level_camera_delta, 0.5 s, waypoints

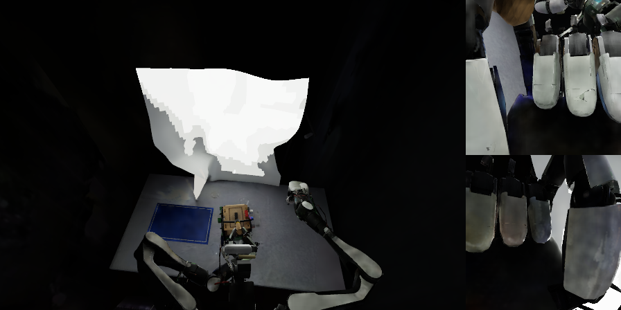R 304 1018 542, -60 77 22, -34 0 -94, 0, tips 44 85 65, 46 59 70, 26 76 6, 41 75 -7, 54 72 -21. L 35 959 350, -10 46 88, 99 -6 14, 18, tips 44 -93 68, 44 -48 68, 25 -71 7, 30 -78 -18, 50 -69 -22. Camera 1209, 0 77 64, 100 -1 0

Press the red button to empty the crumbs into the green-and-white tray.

R500499501500500500500t500500500 L495454585439501495482t499500500r500500500l500500500
